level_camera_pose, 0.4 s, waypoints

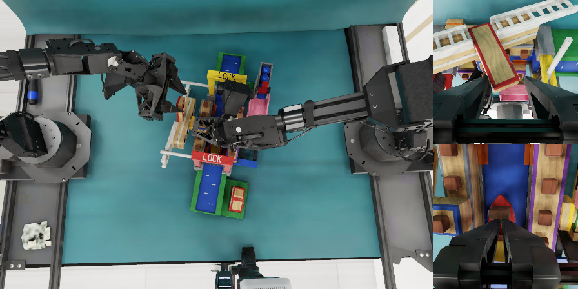R 5 731 182, -14 97 22, 97 18 -18, 0. L -95 647 248, 50 86 -9, 17 0 99, 43. Camera 800, 0 98 21, 100 0 0
R501683296486597522597518482000 L476662312550586491517500599043

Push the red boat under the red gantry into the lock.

R503683302487595528597518483000 L476662312550586491517500599045
